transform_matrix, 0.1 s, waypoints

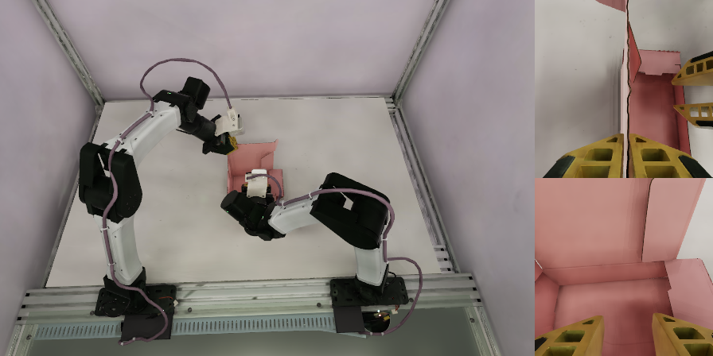R 308 -15 72, 90 -3 -44, -4 -100 -2, 29. L 381 46 171, 1 -66 -75, -100 -2 1, 1. Camera -179 -23 900, 53 -3 -85, -4 -100 1
right matrix: 0.437 -0.042 0.899 0.308 -0.038 -0.999 -0.028 -0.015 0.899 -0.022 -0.438 0.072; gripper: 0.029
left matrix: 0.020 -1.000 0.006 0.381 -0.748 -0.018 -0.663 0.046 0.663 0.009 -0.749 0.171; gripper: 0.001

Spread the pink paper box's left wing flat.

right matrix: 0.376 -0.295 0.878 0.321 -0.135 -0.955 -0.263 -0.026 0.917 -0.020 -0.399 0.100; gripper: 0.037
left matrix: 0.011 -1.000 0.010 0.381 -0.760 -0.015 -0.650 0.048 0.650 0.000 -0.760 0.167; gripper: 0.000
